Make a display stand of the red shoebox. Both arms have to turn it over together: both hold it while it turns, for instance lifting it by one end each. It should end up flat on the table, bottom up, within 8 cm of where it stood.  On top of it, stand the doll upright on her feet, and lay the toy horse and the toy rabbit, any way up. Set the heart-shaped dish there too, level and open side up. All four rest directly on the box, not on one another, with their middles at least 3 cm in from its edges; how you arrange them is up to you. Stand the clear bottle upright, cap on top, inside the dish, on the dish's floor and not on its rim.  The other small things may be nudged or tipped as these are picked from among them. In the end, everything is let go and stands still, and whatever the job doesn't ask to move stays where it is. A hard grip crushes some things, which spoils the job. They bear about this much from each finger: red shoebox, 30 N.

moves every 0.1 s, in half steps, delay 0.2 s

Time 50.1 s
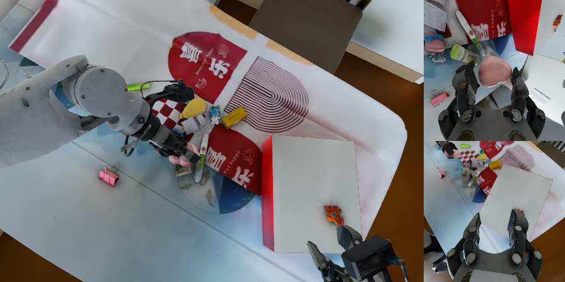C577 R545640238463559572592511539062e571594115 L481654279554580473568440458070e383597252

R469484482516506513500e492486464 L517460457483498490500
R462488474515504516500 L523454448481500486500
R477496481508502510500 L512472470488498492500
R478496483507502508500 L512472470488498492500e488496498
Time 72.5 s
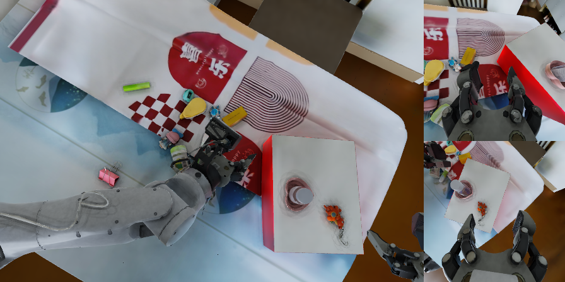C577 R577637244479568570596500529087e575587124 L512662288559554560578481440055e397616239

L472520559478480520500
L471522557478480520500
L473520556478480520500e545482517
L484510536487488511500e529494503
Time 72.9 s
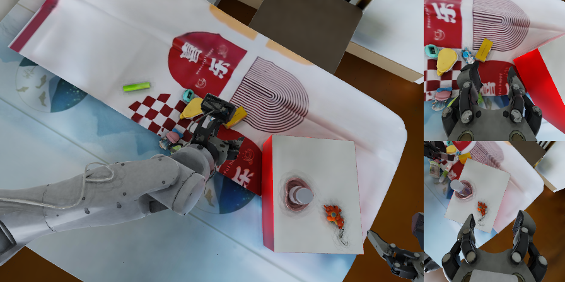C577 R577637244479568570596500529087e575587124 L506668297544570556587483453055e402613242

L486508531490488508500
L481518529485488512500
L482512535485488512500
L492504523491492506500
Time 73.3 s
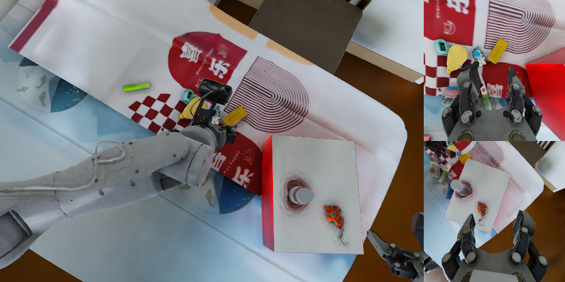C577 R577637244479568570596500529087e575587124 L502672305531580551592487464055e409610245

L492504518493494505500
L491508514492494507500
L492506518494494507500
L494504513495496504500e520498496
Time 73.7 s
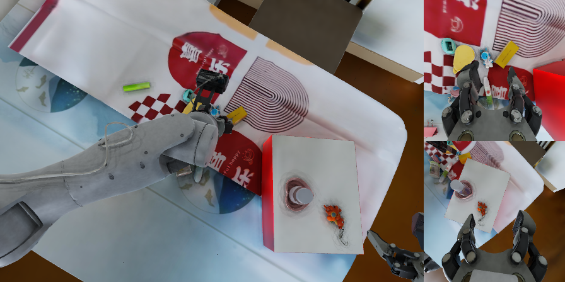C577 R577637244479568570596500529087e575587124 L499674309523586546595490470055e414607246

L494504511495496504500e517500495
L497506508496496501500
L497504510496496501500
L494502513495496504500
